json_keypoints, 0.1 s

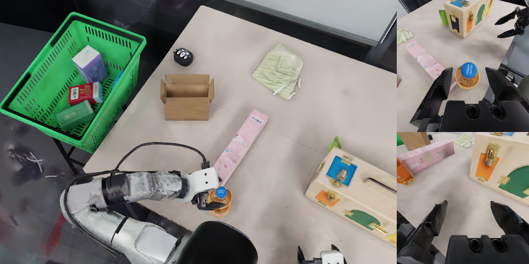R 216 -191 75, 74 46 -49, 54 -84 3, 79. L 202 83 160, 47 -64 -60, -80 -60 1, 59. Camera -68 -10 1060, 39 22 -89, 50 -87 0
{"right": {"points": [127.8, -246.6, 134.3, 189.4, -149.9, 73.4, 243.3, -232.9, 76.6]}, "left": {"points": [145.7, 160.3, 232.2, 170.8, 59.6, 160.2, 234.0, 106.5, 159.7]}}

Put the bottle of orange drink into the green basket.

{"left": {"points": [147.9, 158.4, 230.1, 177.9, 61.3, 158.2, 231.2, 100.7, 157.8]}}
